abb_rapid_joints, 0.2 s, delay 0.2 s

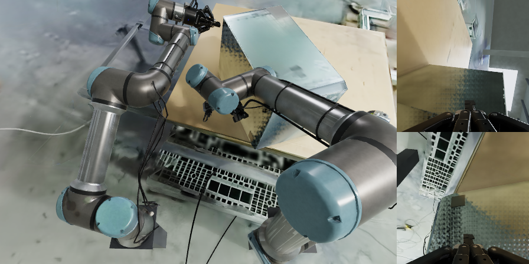R joints 117 -83 107 -96 -126 119, 401 -128 189, 5 -64 -77, 100 7 0, 0. L joints 76 -28 35 -137 -156 133, 857 -22 287, 2 -95 -31, 10 -31 95, 0. Camera -119 48 933, 51 1 -86, 2 -100 0
T_ROB_R: MoveAbsJ [117.3,-82.9,107.2,-96.3,-126.4,119.0], vmax, fine, tool0;
T_ROB_R: g_MoveTo 0.0;
T_ROB_L: MoveAbsJ [76.1,-27.8,35.5,-136.6,-156.2,133.4], vmax, fine, tool0;
T_ROB_L: g_MoveTo 0.0;

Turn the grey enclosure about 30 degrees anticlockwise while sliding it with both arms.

T_ROB_R: MoveAbsJ [115.8,-83.1,109.1,-99.0,-126.8,117.3], vmax, fine, tool0;
T_ROB_L: MoveAbsJ [74.7,-26.3,33.4,-138.0,-155.4,131.2], vmax, fine, tool0;
